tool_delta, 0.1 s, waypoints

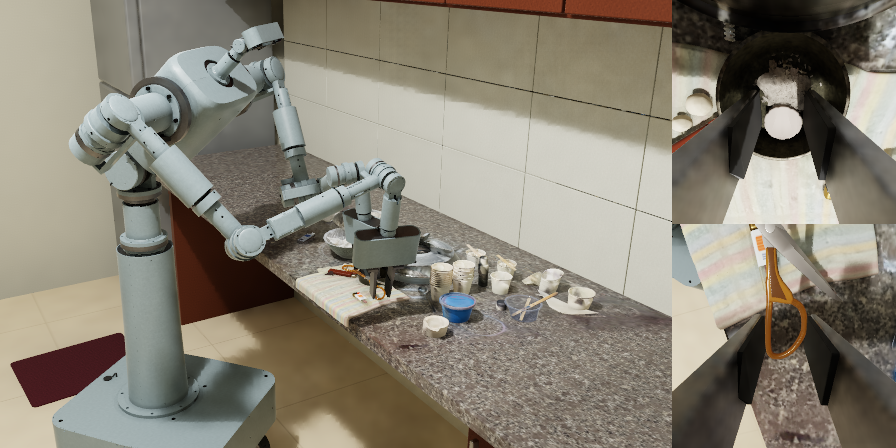R 109 777 1648, -7 97 24, 96 0 26, 31. L 94 821 1836, 11 99 8, 58 0 -81, 33. Camera 845, 0 34 94, 100 0 0

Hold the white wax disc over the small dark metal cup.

R500500500500500500489 L500500500500500500491
